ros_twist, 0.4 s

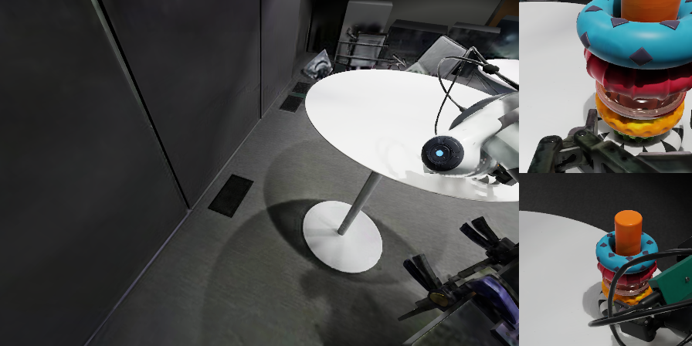R 386 -239 53, -6 -92 -39, -100 7 -1, 88. Camera 282 521 452, 62 -29 -73, -42 -91 0

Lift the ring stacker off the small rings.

twist: {linear: {x: 0.003, y: -0.038, z: -0.001}, angular: {x: 0.00, y: 0.00, z: 0.00}}
gripper: {position: 0.084}
